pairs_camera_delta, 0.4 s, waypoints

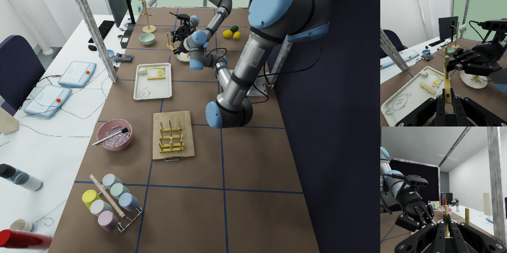R -111 -565 1270, -47 71 -53, -88 -36 30, 8. L -83 -498 1281, -44 -12 89, 81 -49 33, 18. Camera 1015, -1 -57 -82

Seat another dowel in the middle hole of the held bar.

R: position x=+0 y=+0 z=+0 rotation rx=+0.1 ry=+0.1 rz=-0.1 grip=+15 | L: position x=+0 y=+0 z=+0 rotation rx=+0.1 ry=+0.0 rz=+0.0 grip=-18
